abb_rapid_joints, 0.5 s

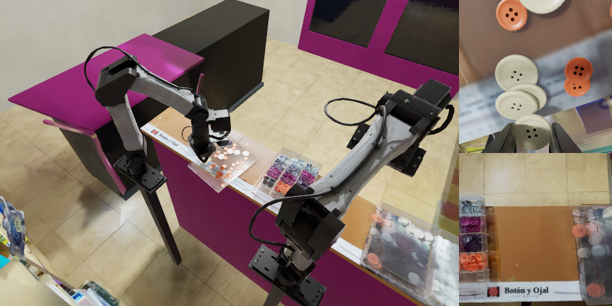R joints -14 77 98 -83 -7 -12, 277 -357 323, 49 0 -87, 0 -100 0, 98. L joints -43 89 49 -51 -1 -20, 178 149 42, 0 2 -100, -38 -93 -2, 22. Camera -280 -312 827, 52 38 -76, 60 -80 0
T_ROB_R: MoveAbsJ [-13.7,77.0,98.4,-83.2,-6.6,-11.8], vmax, fine, tool0;
T_ROB_R: g_MoveTo 98.2;
T_ROB_L: MoveAbsJ [-42.6,89.2,49.1,-50.6,-0.6,-20.3], vmax, fine, tool0;
T_ROB_L: g_MoveTo 21.7;

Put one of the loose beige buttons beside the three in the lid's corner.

T_ROB_L: MoveAbsJ [-45.2,84.0,43.1,-47.7,0.3,-18.7], vmax, fine, tool0;
T_ROB_L: g_MoveTo 17.6;
